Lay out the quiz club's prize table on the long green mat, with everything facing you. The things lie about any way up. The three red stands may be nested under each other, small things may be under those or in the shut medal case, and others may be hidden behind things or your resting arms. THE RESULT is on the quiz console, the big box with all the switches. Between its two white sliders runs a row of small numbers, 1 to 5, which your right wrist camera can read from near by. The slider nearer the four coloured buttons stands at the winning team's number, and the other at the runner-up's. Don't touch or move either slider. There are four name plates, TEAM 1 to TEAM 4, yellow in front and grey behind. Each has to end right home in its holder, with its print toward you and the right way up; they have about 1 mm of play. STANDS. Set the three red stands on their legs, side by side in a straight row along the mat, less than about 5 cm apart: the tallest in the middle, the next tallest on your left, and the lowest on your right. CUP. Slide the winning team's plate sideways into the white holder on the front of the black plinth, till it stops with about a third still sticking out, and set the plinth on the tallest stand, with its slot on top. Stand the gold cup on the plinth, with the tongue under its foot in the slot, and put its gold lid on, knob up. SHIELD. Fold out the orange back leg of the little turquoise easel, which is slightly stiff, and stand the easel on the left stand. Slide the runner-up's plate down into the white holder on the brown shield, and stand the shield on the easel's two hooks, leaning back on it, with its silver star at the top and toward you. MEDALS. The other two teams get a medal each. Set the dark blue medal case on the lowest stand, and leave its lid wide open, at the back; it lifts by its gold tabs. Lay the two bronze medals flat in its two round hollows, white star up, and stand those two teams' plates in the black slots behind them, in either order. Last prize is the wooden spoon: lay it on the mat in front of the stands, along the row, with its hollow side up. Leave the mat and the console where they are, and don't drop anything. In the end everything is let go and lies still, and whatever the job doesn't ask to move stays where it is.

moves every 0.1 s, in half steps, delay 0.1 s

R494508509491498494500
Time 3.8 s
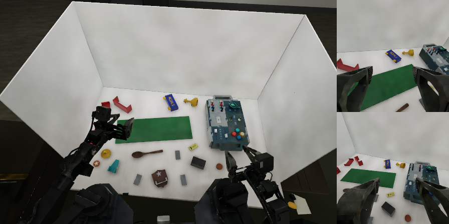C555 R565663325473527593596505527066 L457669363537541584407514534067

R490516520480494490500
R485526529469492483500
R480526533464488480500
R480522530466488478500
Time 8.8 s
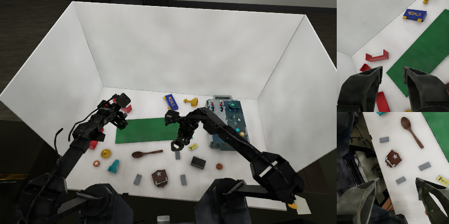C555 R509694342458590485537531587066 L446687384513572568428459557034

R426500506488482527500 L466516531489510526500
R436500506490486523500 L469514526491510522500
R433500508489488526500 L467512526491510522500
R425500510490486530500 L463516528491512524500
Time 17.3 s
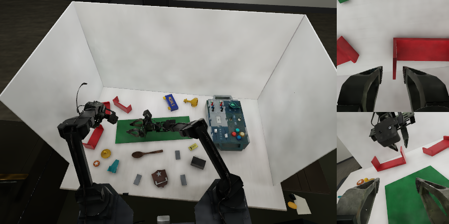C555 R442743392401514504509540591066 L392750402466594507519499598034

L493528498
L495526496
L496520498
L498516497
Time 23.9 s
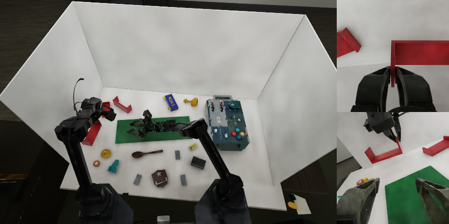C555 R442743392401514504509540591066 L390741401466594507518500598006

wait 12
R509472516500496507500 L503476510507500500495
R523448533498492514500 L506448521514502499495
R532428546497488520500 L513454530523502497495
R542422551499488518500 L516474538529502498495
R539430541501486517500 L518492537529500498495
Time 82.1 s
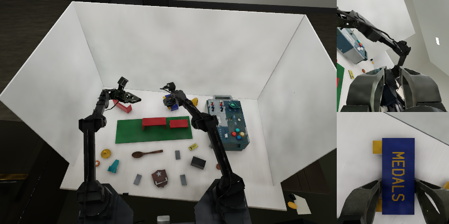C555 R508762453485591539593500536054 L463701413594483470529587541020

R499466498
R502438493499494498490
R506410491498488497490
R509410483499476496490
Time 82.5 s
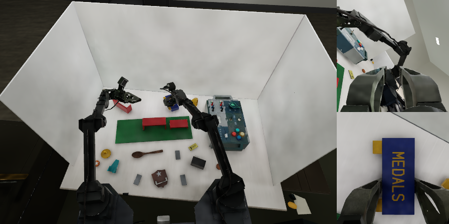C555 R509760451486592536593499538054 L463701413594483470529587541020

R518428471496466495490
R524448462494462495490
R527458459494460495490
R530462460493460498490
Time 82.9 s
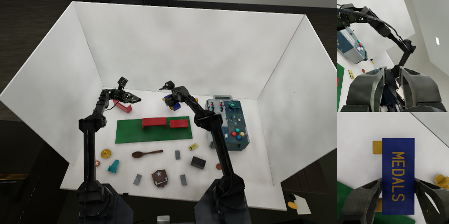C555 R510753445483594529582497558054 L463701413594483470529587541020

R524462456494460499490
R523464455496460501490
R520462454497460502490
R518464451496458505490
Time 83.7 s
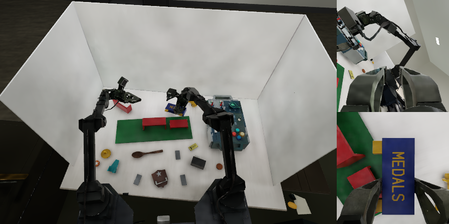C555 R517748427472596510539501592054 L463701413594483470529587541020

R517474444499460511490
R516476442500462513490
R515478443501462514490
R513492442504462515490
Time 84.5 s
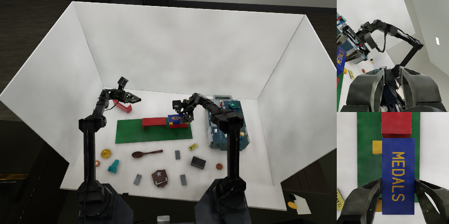C555 R520747410459591497492500600054 L463701413594483470529587541020

R505520494
R507524492
R506528491
R506526488494502502490
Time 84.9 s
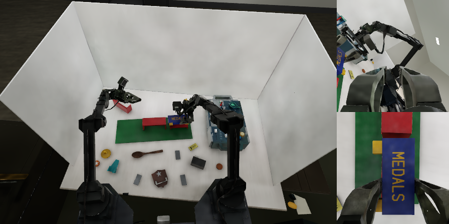C555 R520749411459591499491497600054 L463701413594483470529587541020

R506524488494502502490
R506524488494502502490
R506528488493502500490
R506528488493502500490
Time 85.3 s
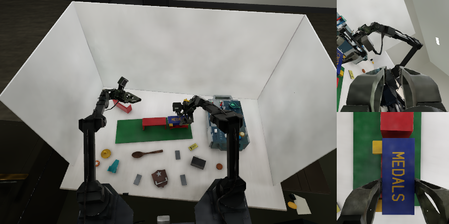C555 R520751410458591499491497600054 L463701413594483470529587541020

R506522488494500502490
R506516491
R506512491
R507510492
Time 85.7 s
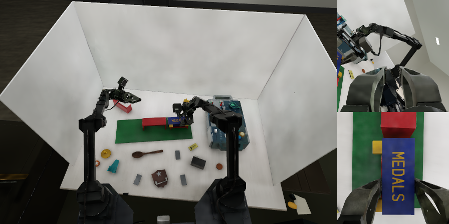C555 R520753410458591498491498600054 L463701413594483470529587541020

R506510491
R506510491
R506510491
R503508490
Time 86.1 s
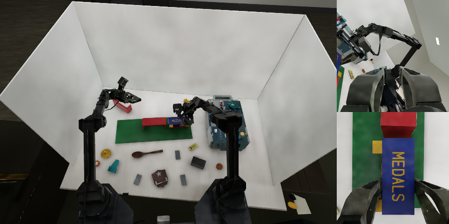C555 R521754410458591498492499600054 L463701413594483470529587541020

R501504494
R502502496
R500504493
R500504497
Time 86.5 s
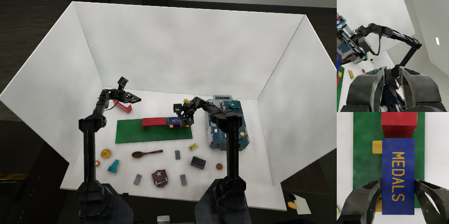C555 R521754410457590497492499600054 L463701413594483470529587541020

R499502496
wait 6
R500502500500500500514
R500502500500500500513
R500500500500500500511
R499496506
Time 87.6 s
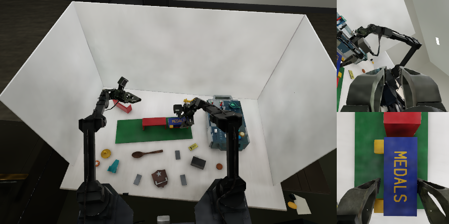C555 R521755409457590496492501600064 L463701413594483470529587541020

R499496506
R500496503
R501496504
R502488503
R505480504
R515460506
R524442509
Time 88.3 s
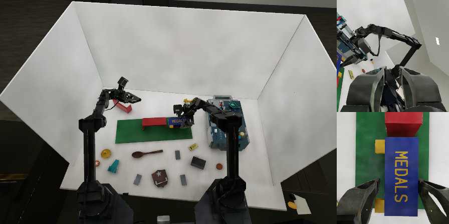C555 R521755408458590495491501600065 L463701413594483470529587541020

R529410515
R528390517
R504402515508516501500
R479418516512532503500
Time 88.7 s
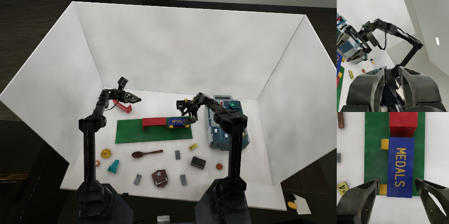C555 R525743408458591495493503600065 L463701413594483470529587541020

R464456505512540503460
R455478497512540506460
R455490494512540509460
R461492495512542509467
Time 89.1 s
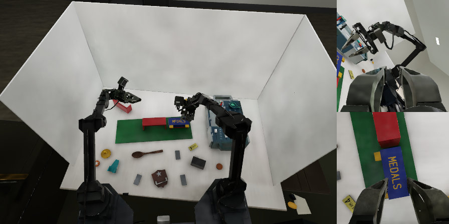C555 R521738409457590510516497599027 L463701413594483470529587541020

R469494496510542507479
R471494495512542509500
R478494491510542510500
R481494489510542510500
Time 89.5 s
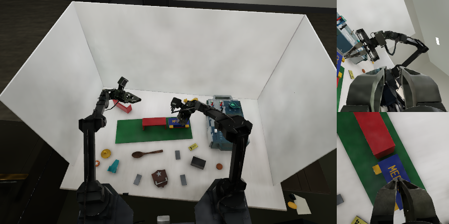C555 R516739407458588525541494591000 L463701413594483470529587541020

R487492490513542510500
R491492489513542510500
R496494485513542510500
R502492483513540510500
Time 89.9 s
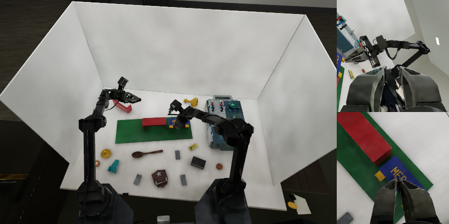C555 R514740405462584539564492577000 L463701413594483470529587541020

R509492483513540510500
R514492482514542512500
R521494479514542512500
R526492478516540511500
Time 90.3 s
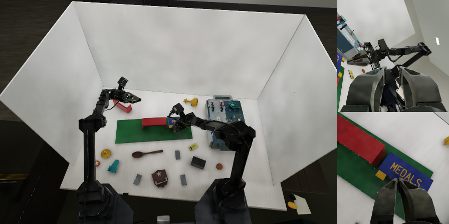C555 R516741401470579553582493557000 L463701413594483470529587541020

R530490477519538511500
R535490476519536511500
R539488475520536510500
R542488473520536510500
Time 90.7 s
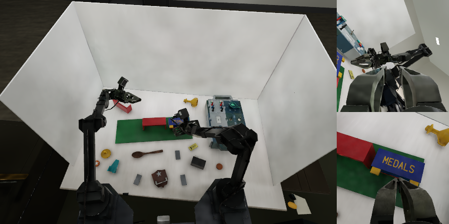C555 R522740397480572566594495535000 L463701413594483470529587541020

R546492475523536510500
R549498475523534510500
R532496486518520507500
R518516494510510503500
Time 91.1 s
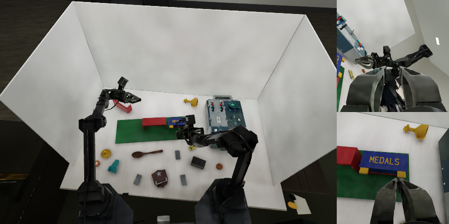C555 R530739393491562578599499513000 L463701413594483470529587541020

R512532499506504501500
R507538500
R504534499502500499500
R504528499
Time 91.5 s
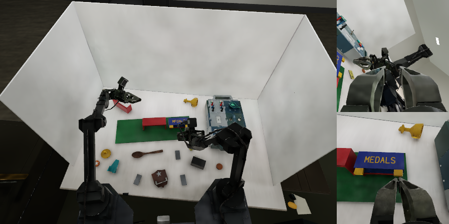C555 R531743393492559581600500509000 L463701413594483470529587541020

R506524501
R504520502503502500500
R507522502
R505520504
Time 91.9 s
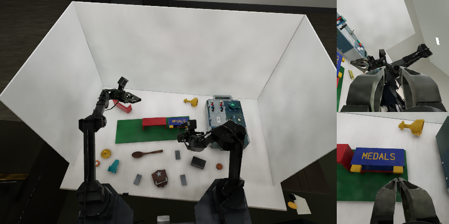C555 R531746393493558581600500509000 L463701413594483470529587541020

R504512505
R502508503
R502502506
R502502506
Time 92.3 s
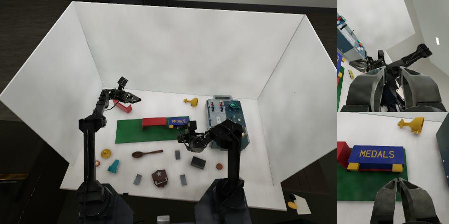C555 R532748393493558581600500509000 L463701413594483470529587541020

R502502506
R502500506
R501498504
hold
hold
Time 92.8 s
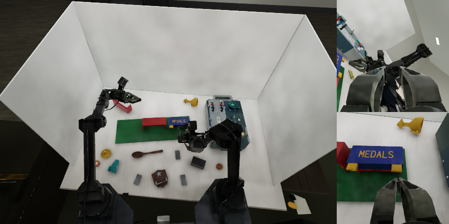C555 R532748393493558581600500508000 L463701413594483470529587541020

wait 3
R497518510500502500500
R497534520500504500500
R498538527
R499532531
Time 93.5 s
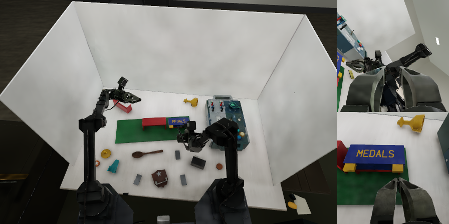C555 R532752395494558581600500507000 L463701413594483470529587541020

R499506531500502500500
R499488526
R499470516
R500452510
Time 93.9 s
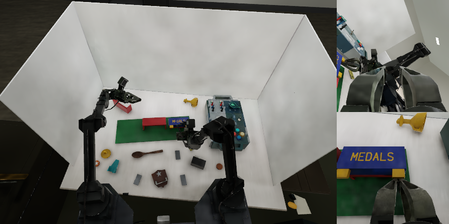C555 R531754400495559581600500506000 L463701413594483470529587541020

R498440517
R499436521
R499442528
R498444534
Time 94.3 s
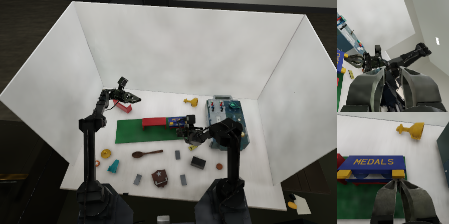C555 R531747402495559581600500506000 L463701413594483470529587541020

R495450539
R496452544
R495462546
R495466549
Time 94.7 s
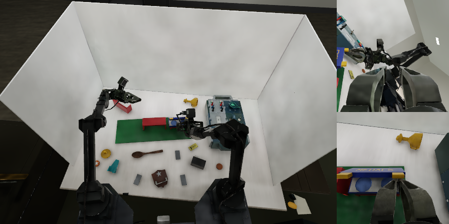C555 R531741408495559580600500506000 L463701413594483470529587541020

R496474551
R495484546
R498494537
R498498530
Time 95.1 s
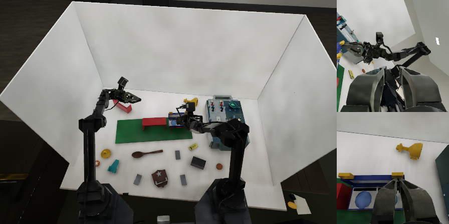C555 R530737416495558581600501506000 L463701413594483470529587541020

R497498525
R499500521
R498496514
R498498514
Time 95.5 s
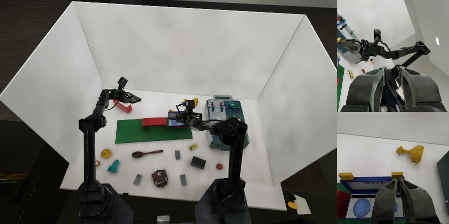C555 R530738420495558581600501506000 L463701413594483470529587541020

R497500515
R497502520
R498498517
R500496510
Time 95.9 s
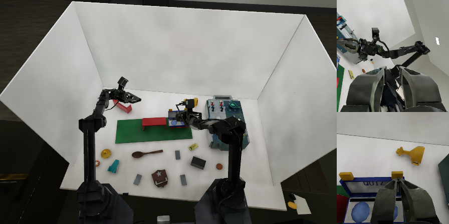C555 R530739422495558581600501505000 L463701413594483470529587541020

R499494506
R497494502
R497494502
R498494504
R497496502
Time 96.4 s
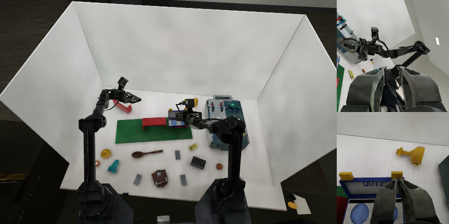C555 R530739423495558581600501506000 L463701413594483470529587541020

R498494504
hold
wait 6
L507482500504500505508
L513466497506500511508
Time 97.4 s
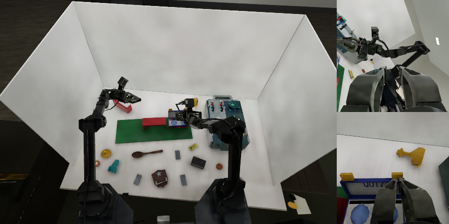C555 R530739423495558581600501506000 L463701413594483470529587541022

L526484495513502523505
L535508490518502534500
L539536488522504539500
L534546489525506539500
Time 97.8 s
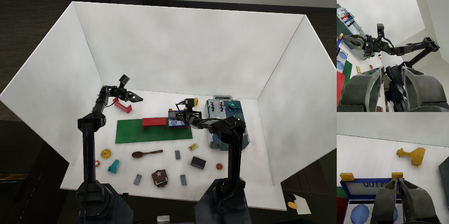C555 R530739423495558581600501506000 L467701412595498469517587547028

L523550490526508538500
L516550491526508538500
L511550491526510538500
L506548491526512538500
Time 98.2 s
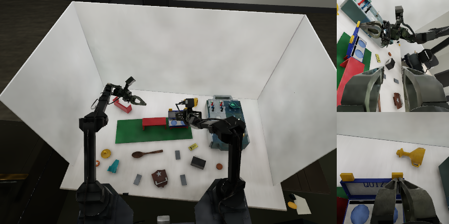C555 R530739423495558581600501506000 L470711411591524467500581559028

L500546493527512535500
L495544496528514534500
L489544499528514534500
L486542498528516534500
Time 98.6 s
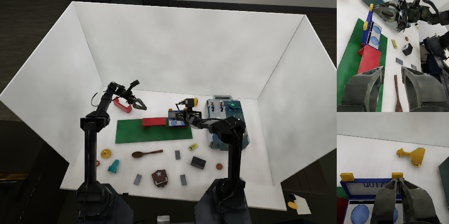C555 R530739423495558581600501506000 L470721410581548466489569571028

R501480482 L483536501528518534500
R500462464 L481534502528518534500
R498444448 L479528506526518531500
R493440438 L479524506523518527500
